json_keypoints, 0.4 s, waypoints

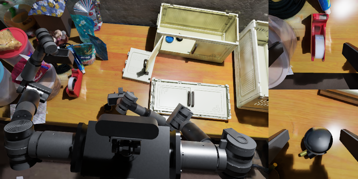R 371 77 61, 57 9 -81, 16 -99 0, 71. L 457 408 208, -1 -1 -100, -1 -100 1, 80. Camera -45 -16 1236, 35 1 -93, 7 -100 2
{"right": {"points": [302.2, 66.3, 158.7, 363.6, 122.5, 60.9, 378.6, 32.3, 61.2]}, "left": {"points": [457.5, 409.7, 327.9, 456.4, 358.4, 208.5, 457.0, 458.4, 207.4]}}

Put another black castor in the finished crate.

{"right": {"points": [307.5, 64.2, 144.8, 368.3, 123.6, 46.9, 384.2, 26.6, 47.2]}, "left": {"points": [457.4, 409.7, 328.0, 456.5, 358.4, 208.6, 457.0, 458.3, 207.5]}}
